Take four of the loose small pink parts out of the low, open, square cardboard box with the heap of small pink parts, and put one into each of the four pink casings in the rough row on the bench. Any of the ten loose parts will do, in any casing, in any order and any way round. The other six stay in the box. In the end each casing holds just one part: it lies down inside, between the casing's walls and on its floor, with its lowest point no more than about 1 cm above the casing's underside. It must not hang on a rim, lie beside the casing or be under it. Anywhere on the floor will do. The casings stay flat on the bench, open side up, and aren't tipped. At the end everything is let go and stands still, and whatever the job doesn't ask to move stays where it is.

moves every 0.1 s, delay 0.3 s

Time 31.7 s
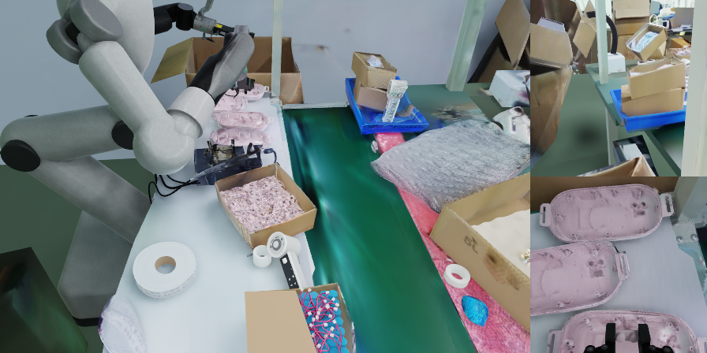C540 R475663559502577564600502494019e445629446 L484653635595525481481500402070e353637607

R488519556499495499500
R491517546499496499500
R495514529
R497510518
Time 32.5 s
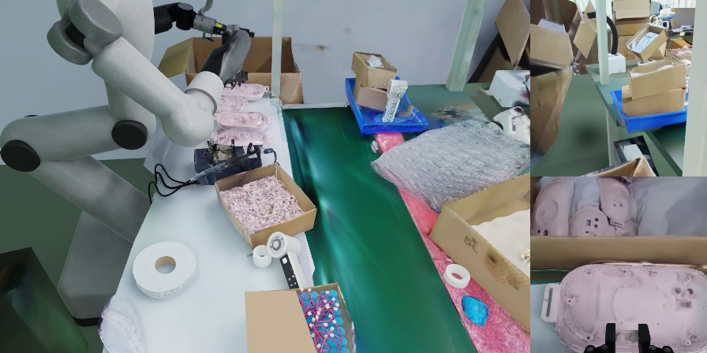C540 R469676592498578563600499503019e449633474 L484652635595524481481500402070e353637607

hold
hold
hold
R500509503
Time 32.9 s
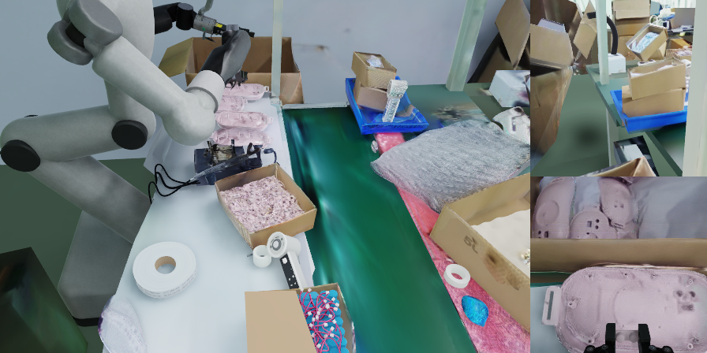C540 R469676592498578563600499504019e449633475 L484652635595524481481500402070e353637607

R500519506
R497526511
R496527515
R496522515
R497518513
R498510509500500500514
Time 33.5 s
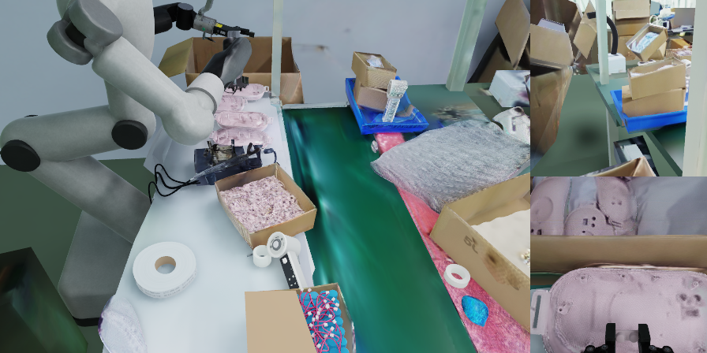C540 R469685595499578563600499503019e448634478 L484652635595524481481500402070e353637607

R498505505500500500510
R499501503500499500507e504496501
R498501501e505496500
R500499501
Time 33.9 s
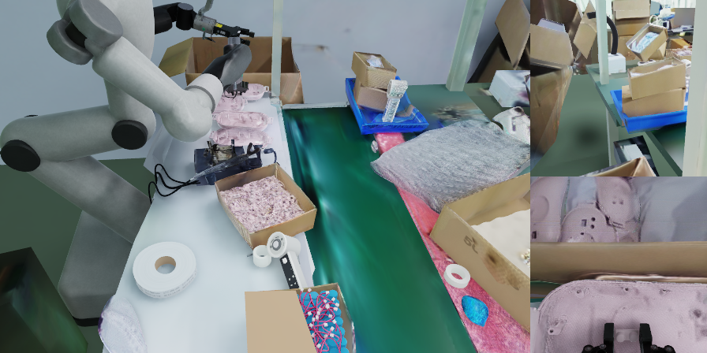C540 R469689599499578563600499503028e447634481 L484653635595524481481500402070e353637607

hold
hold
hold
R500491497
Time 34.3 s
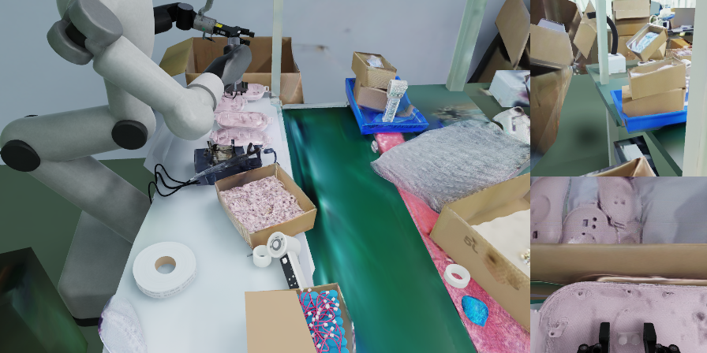C540 R469690599498578563600499504028e448633481 L484653635595524481481500402070e353637607

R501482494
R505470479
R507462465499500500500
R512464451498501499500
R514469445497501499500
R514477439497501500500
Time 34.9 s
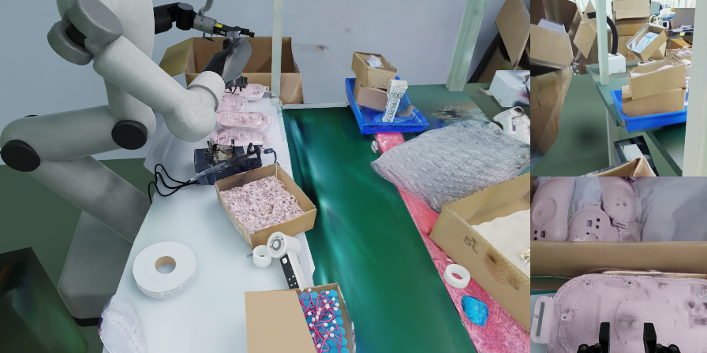C540 R469679591497579562600500504028e450631473 L484653635595524481481500402070e353637607

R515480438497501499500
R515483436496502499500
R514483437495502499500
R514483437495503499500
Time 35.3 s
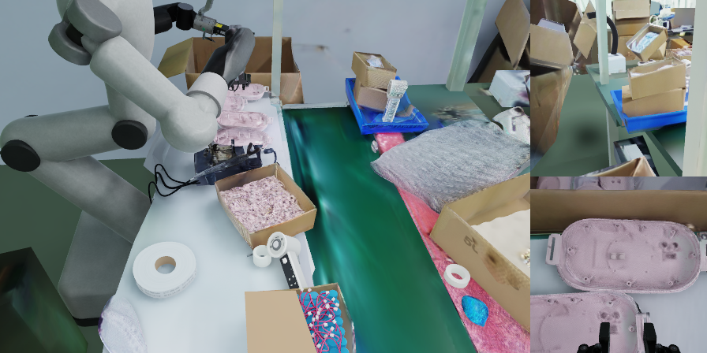C540 R473669569498581559600500504028e453625455 L484653635595524481481500402070e353637607

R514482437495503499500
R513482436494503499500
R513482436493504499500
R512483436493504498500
